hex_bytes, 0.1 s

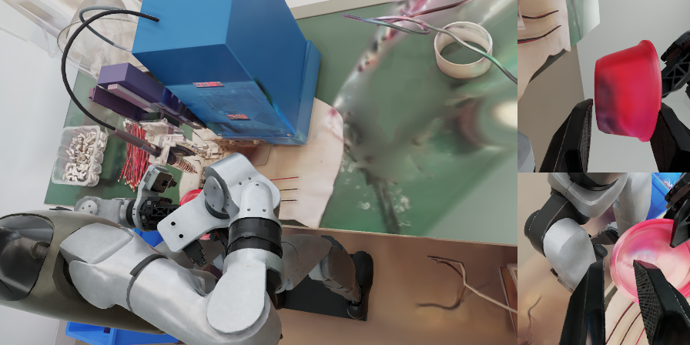R -390 594 114, -65 73 -20, -52 -23 82, 19. L -459 639 160, 100 1 -10, 1 -100 -7, 35. Camera 722, -44 85 28, 89 46 0

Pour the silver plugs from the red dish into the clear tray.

7E97F58208028077EDB1280080080080E800802A96
